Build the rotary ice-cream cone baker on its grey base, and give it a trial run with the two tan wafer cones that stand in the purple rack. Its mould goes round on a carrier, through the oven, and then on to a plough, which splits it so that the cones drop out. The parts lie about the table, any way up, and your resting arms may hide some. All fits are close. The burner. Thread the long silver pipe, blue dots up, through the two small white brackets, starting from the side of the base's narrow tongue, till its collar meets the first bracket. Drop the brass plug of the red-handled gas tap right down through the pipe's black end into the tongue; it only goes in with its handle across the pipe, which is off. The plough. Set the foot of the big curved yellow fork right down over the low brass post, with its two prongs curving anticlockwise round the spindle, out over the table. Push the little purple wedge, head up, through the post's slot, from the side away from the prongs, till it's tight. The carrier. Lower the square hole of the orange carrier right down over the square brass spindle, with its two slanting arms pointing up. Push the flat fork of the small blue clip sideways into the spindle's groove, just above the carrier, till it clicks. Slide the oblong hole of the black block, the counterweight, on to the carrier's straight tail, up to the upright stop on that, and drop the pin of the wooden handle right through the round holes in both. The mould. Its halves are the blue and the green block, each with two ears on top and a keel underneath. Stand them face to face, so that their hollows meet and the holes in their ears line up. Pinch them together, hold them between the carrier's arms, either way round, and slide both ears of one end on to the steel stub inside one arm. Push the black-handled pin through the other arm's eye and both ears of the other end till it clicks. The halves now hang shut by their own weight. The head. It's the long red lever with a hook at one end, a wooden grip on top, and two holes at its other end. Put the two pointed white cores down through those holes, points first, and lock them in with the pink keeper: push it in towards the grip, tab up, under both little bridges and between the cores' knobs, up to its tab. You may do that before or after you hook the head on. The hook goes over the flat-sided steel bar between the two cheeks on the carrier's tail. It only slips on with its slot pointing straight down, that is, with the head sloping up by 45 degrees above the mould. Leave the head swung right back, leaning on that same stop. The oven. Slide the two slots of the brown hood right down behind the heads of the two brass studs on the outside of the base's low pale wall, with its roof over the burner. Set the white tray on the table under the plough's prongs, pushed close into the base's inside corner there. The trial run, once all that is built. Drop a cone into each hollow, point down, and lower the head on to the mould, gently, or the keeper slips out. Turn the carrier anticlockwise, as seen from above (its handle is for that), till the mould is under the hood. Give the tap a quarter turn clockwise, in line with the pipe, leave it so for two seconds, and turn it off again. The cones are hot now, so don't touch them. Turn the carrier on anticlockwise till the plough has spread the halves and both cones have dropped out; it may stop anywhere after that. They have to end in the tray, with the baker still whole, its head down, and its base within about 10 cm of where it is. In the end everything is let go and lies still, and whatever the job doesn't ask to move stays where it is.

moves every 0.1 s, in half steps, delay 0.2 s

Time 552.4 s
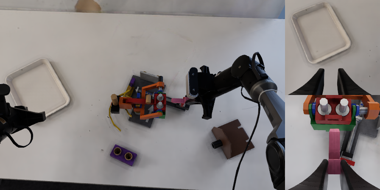C564 R530687336449586504505498600014 L416657316490581558599504512017

R492512500
R494512500
R494512498
R494512500
R494512500
R494512498
R494512498
R494512500
R494512500
R494512498
R494512498
R494512500
R494512498
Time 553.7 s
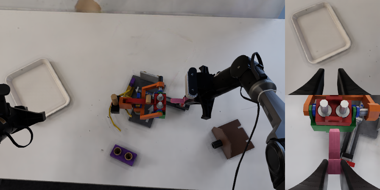C564 R530687336449586504505498600014 L416657316490581558599504512017

R494512498
R494512498
R494512498
R494512498
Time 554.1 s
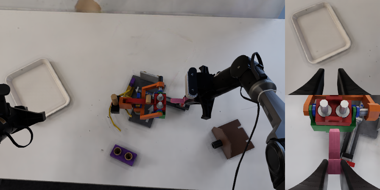C564 R530687336449586504505498600014 L416657316490581558599504512017

R494512498
R496510498
R498506498
hold
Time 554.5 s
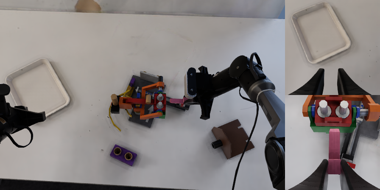C564 R529688336448586503506500600014 L416657316490581558599504512017

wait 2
R498502500
R494502500
R492502500
R490502499
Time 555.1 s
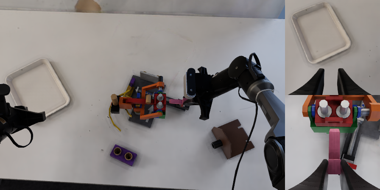C564 R529689336448586503506500600014 L416657316490581558599504512017

R494502500
hold
hold
hold
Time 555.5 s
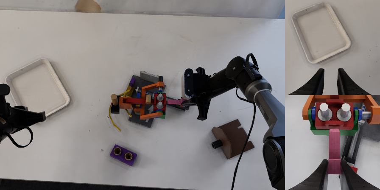C564 R528689336448586503506500600014 L416657316490581558599504512017

hold
R498498500
R494498500
R492498500
R490498501
R490498503
R490498503
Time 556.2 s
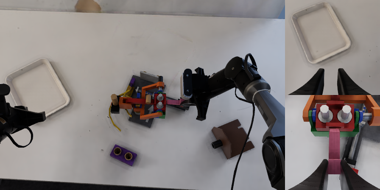C564 R526689335448586502506501600014 L416657316490581558599504512017

R492498504
R490496505
R492496504
R494496504
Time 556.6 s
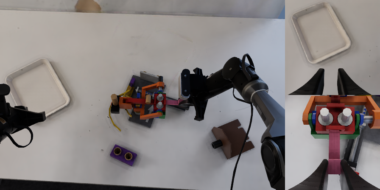C564 R525690335449586503506501600014 L416657316490581558599504512017

R496496502
R496496502
R498498502
R498498502
R498498502
R498498502
R498498502
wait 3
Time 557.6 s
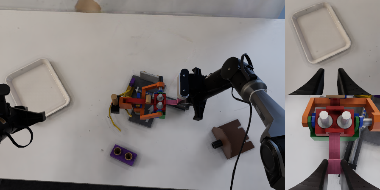C564 R525689336448586503506500600014 L416657316490581558599504512017

hold
R496498500500500500508
R492498500
R488498501
R486498501
R486498501
R486498501
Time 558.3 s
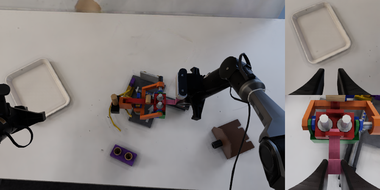C564 R523689336448586502505500600015 L416657316490581558599504512017

R490498501
R496500500
hold
hold
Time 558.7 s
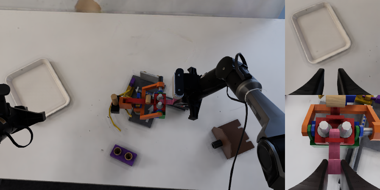C564 R521689336448586502506500600015 L416657316490581558599504512017

hold
R496498502
R490500501500502500500
R486500501
R486500501
R486498501
R486498501
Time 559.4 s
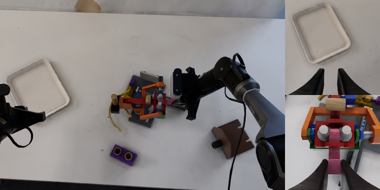C564 R519689336448586503506500600015 L416657316490581558599504512017

R492500500
R496500500
hold
hold
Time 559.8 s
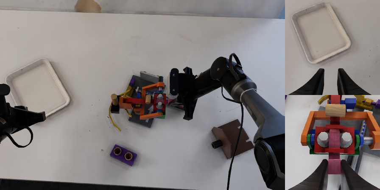C564 R518689336448586503506500600015 L416657316490581558599504512017

R494500500498502502500
R490500501
R488500501
R486498501
R490498501
R490500501
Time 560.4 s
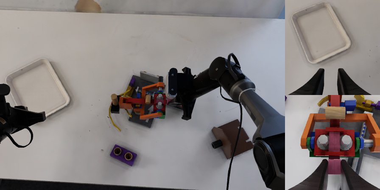C564 R517689336448585503507501600015 L416657316490581558599504512017

R492500500
R492500500
R492498498
R492498498
R492500498
R492500498
R492500498
R492498498
R492500498
R492500498
R492500498
R490500501
R486500501
R488500501
R494500500
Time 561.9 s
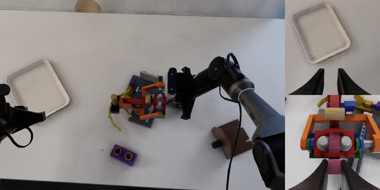C564 R515689336448585503507501600015 L416657316490581558599504512017

R494500500
R496500500
R496500498
R494500498
R496500500
R496500498
R494500498
R496500498
R496500498
R496500498
R494500498
R496500498500498500514 L508500506500496492523
R496500498500498500509 L517500513499492484523
R512480499 L531500524497486474511
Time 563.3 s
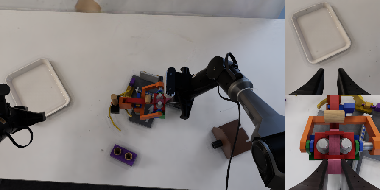C564 R515689336448585502507501600020 L416657316490581558599504512028

R530460502 L546500534496482464500
R550444497500510496500 L554506537492478458500
R570432494500520494500 L556508535490478458500
R564446495502520494500 L541508526490482468500
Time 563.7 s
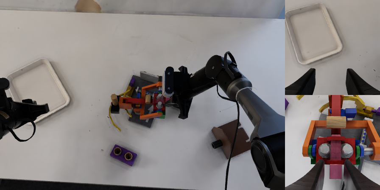C564 R515686336447585502507502600024 L421656320498582557597488520039

R568456490500526492500 L545508526488482469500
R573462484497534488500 L554510529486480465500
R581466478495544488500 L564512533484476459500
R583466476495548488500 L566514533482474459500
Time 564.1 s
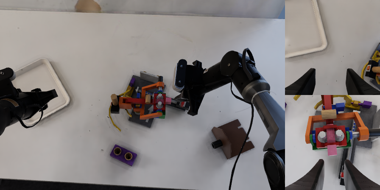C564 R524677336451586510521501598024 L429657325507585553591473531039

R583468474497548488500 L570514530480472459500
R583470476499548490500 L570514528478472461500
R583472474501550490500 L571516526476472461500
R581474476504550492500 L573518524474472463500
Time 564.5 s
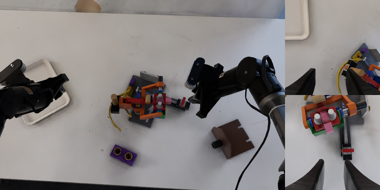C564 R534671331459589519545502589024 L439659330518586547578458547039

R579474476504550492500 L575520522472472463500
R579474474506550494500 L575520520470470466500
R577476472506550494500 L577522516470470468500
R577478470508550496500 L577524514468470468500
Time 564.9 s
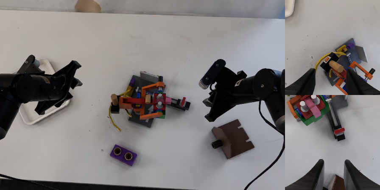C564 R545667327468590529567500574024 L451661335528588539560452564039

R575478470508550496500 L579524510466472470500
R575480470508552496500 L579524510466472472500
R572482468510552497500 L580526506465470474500
R572482466510550497500 L580528502465470474500
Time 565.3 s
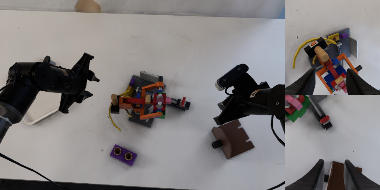C564 R554663322478589539585498553024 L463664337537588530541455580039

R570482464512550497500 L582530498463470476500
R568484464512550497500 L582530496461470478500
R566486462514550499500 L582532496461470480500
R564486463514548499500 L580532492461472480500
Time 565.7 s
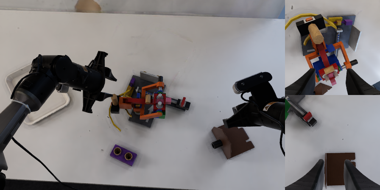C564 R563660317489587547596497529024 L476668338544587521521467592039

R549490473512534497500 L556524491471480487500
R547492475512532497500 L548524491475484489500
R545492476512530499500 L544526492478486491500
R545492476512530499500 L544528492478486491500
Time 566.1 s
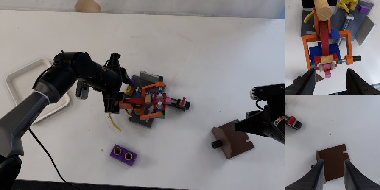C564 R569659312498585553600497508024 L486672337548586513506481598039

R539492480510526497500 L536528496484490495500
R533494484508520496500 L526526501492494496500
R529496486508516496500 L520524505
R525498489506514496500 L516524505
